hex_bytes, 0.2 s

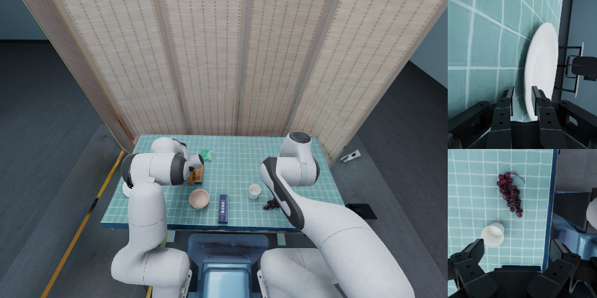R 249 766 397, 0 100 -2, 0 -2 -100, 85. L -416 1034 577, -86 49 -14, -48 -87 -8, 22. Camera 1061, 0 78 63, 100 0 0

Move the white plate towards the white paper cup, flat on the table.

800800800800800800000803818827800800800BD5
